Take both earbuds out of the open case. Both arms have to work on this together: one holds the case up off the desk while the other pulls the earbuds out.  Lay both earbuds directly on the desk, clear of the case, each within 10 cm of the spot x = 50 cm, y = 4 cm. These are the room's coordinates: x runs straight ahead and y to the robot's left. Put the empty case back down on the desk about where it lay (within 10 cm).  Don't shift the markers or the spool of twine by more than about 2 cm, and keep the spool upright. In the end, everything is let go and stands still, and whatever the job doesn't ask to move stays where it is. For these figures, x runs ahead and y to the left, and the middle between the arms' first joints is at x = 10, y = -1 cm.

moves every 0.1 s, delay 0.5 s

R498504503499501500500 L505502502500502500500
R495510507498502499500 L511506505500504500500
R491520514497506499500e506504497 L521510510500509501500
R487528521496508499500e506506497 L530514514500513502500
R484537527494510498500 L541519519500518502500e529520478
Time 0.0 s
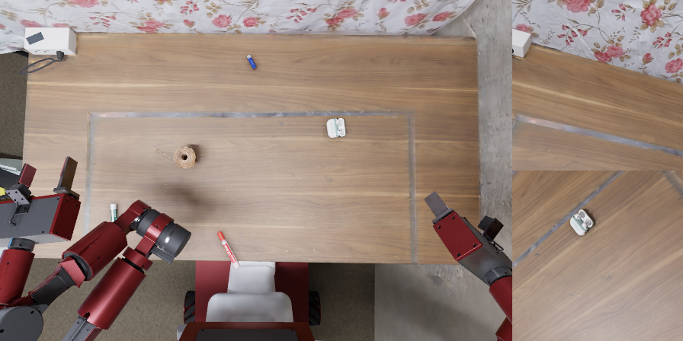C587 R593658240499581559577538449092e641652227 L399660264500544590597477511092e439686232

R481543532493513499500 L550523522500521503500e529523475
R479545534492513499495e481521510 L555527519500524503495
R479546533492513498495e480518509 L554530517500526503495
R480546533492514498495 L554532511501529503490
R479546533492513499500 L554533505501531503491
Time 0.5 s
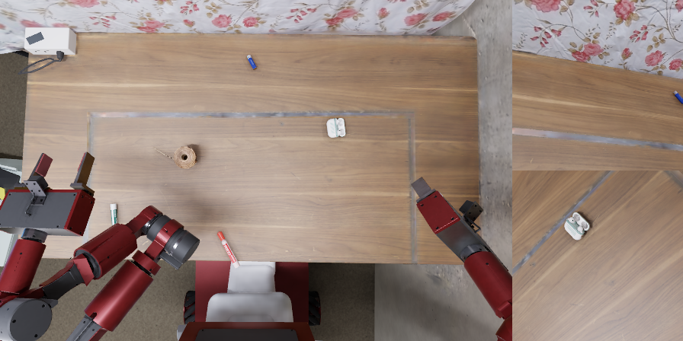C587 R587671252508585552567534434092e638657229 L414666271519542589597481488092e446694226

R479546533492513498500 L552536499501532503484
R478546533492513498500 L550537493501533504486
R478546532492513499495 L547537488501533504481
R477545532492513499495 L545538484501532504484
R478545533492513499500 L542536484501531504482
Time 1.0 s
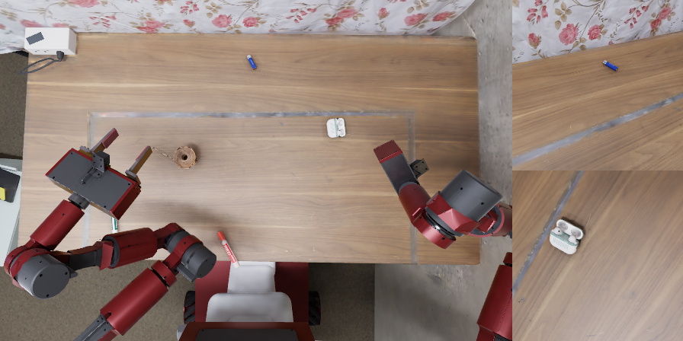C587 R578692269519591537549523416086e627667234 L440679278554542573583489445080e452705217

R478546533493513499500 L539534485500530503485
R482550527494511499495 L532529487500524503487
R485553522494509498495 L525523489500519502490
R491549514496505499500 L517516492499513501494
R496544506498502499500 L510510495499508501500
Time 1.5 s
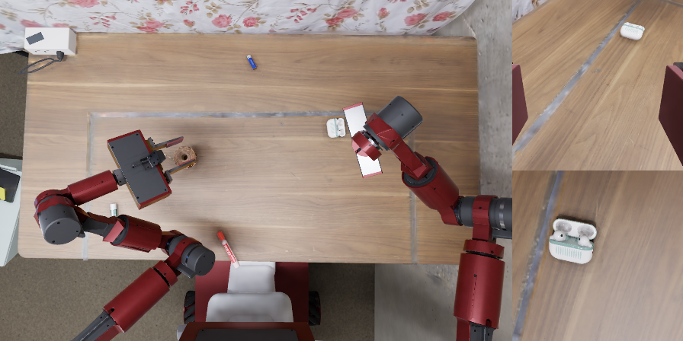C587 R566719290528595514522508403082e607677239 L467699272584546527531498405041e450714213

R499530503 L506506496499504501500
R500519500 L503502497
R499509499 L502502498
R499503499 L501502498
L501502498
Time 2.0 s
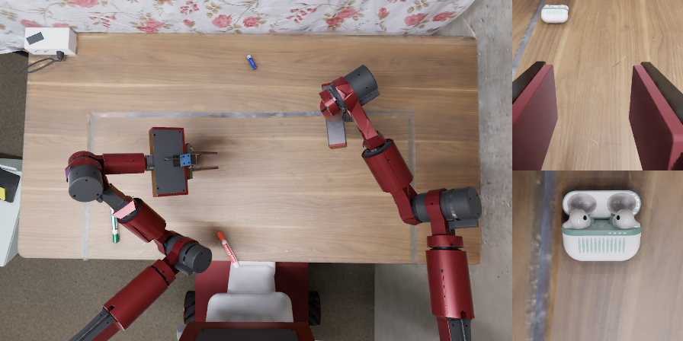C587 R562744299530595503509500400078e592682239 L476708268587550504505500400028e448717213

L502502498
R498501499 L501502499
hold
hold
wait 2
R498505499
